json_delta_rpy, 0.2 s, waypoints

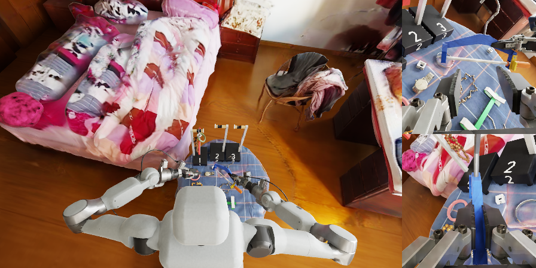R 401 -167 181, 62 67 -40, 42 -72 -55, 10. L 384 31 255, 28 -83 -48, -65 -53 54, 39. Camera -100 -13 1442, 53 2 -84, 2 -100 -1

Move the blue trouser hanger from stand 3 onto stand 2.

{"right": {"position": {"x": -5.8, "y": 9.5, "z": -9.9}, "rotation": {"roll": 5.4, "pitch": 5.2, "yaw": 5.8}, "grip": 0.00}, "left": {"position": {"x": 4.9, "y": 2.0, "z": -9.1}, "rotation": {"roll": -3.6, "pitch": 6.2, "yaw": -5.1}, "grip": 0.39}}
